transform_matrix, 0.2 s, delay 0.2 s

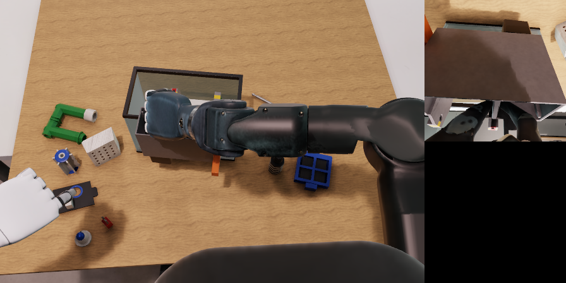R 493 95 225, 58 -9 -81, 10 99 -4, 6, tips 11 101 171, 12 131 180, -3 97 122, -22 100 124, -41 101 123. L 320 279 270, 44 5 -90, 51 -84 20, 55, tips -10 87 177, -11 155 186, 4 98 123, 23 100 124, 41 103 123. Camera 109 34 886, 45 -2 -89, -5 -100 0
right matrix: -0.811 0.095 0.577 0.493 0.053 0.995 -0.089 0.095 -0.582 -0.041 -0.812 0.225; gripper: 0.006; thumb: 0.011 0.101 0.171; index: 0.012 0.131 0.180; middle: -0.003 0.097 0.122; ring: -0.022 0.100 0.124; little: -0.041 0.101 0.123
left matrix: 0.739 0.510 0.440 0.320 0.547 -0.836 0.049 0.279 0.393 0.205 -0.897 0.270; gripper: 0.055; thumb: -0.010 0.087 0.177; index: -0.011 0.155 0.186; middle: 0.004 0.098 0.123; ring: 0.023 0.100 0.124; little: 0.041 0.103 0.123

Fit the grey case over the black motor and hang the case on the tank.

right matrix: -0.810 0.100 0.578 0.493 0.058 0.994 -0.090 0.096 -0.584 -0.039 -0.811 0.221; gripper: 0.000; index: 0.012 0.130 0.180
left matrix: 0.739 0.509 0.442 0.320 0.547 -0.836 0.048 0.279 0.394 0.206 -0.896 0.270; gripper: 0.054
